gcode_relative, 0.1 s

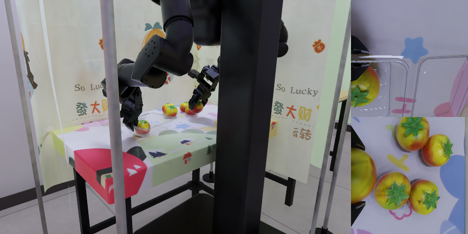R 252 -193 61, 46 -4 -89, -7 -100 1, 74. L 245 227 47, 39 -32 -86, 14 -90 40, 12. Camera -656 837 404, 69 -67 -28, -69 -72 0

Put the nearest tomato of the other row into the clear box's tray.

T1 G91 G1 X-0.2 Y1.3 Z5.5 A0.0 B0.0 C0.0 S67.9
T2 G91 G1 X0.0 Y0.0 Z0.0 A0.0 B0.0 C0.0 S5.2
